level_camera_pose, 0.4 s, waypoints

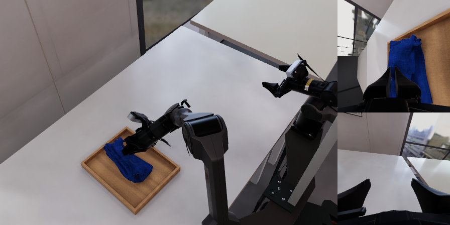R 387 856 920, -67 29 68, 68 -12 72, 99. L -143 942 641, -77 59 -24, 43 76 48, 9. Camera 1018, 0 75 66, 100 0 0
R597714480433529568568488572099 L464736410423559476543576548009

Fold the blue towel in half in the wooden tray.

L463736409423558473542577548000
